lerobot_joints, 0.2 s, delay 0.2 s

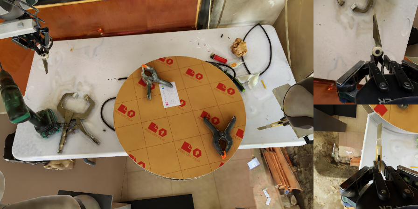R joints -17 -22 12 -165 6 144 59, 343 -347 137, 0 0 -100, 94 33 0, 15. L joints 18 30 7 -96 -4 119 9, 585 562 134, -12 -5 -99, -30 95 -1, 30. Camera 93 21 763, 41 8 -91, 9 -100 -5
{"right_j1.pos": -17.4, "right_j2.pos": -21.9, "right_j3.pos": 12.0, "right_j4.pos": -164.6, "right_j5.pos": 6.4, "right_j6.pos": 143.5, "right_j7.pos": 59.0, "right_grip.pos": 17, "left_j1.pos": 17.6, "left_j2.pos": 30.3, "left_j3.pos": 7.3, "left_j4.pos": -96.1, "left_j5.pos": -4.4, "left_j6.pos": 118.7, "left_j7.pos": 9.0, "left_grip.pos": 34}

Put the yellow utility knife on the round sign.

{"right_j1.pos": -17.4, "right_j2.pos": -21.1, "right_j3.pos": 12.6, "right_j4.pos": -163.4, "right_j5.pos": 6.4, "right_j6.pos": 142.6, "right_j7.pos": 60.8, "right_grip.pos": 0, "left_j1.pos": 16.8, "left_j2.pos": 27.6, "left_j3.pos": 7.7, "left_j4.pos": -99.6, "left_j5.pos": -3.1, "left_j6.pos": 119.6, "left_j7.pos": 8.4, "left_grip.pos": 0}
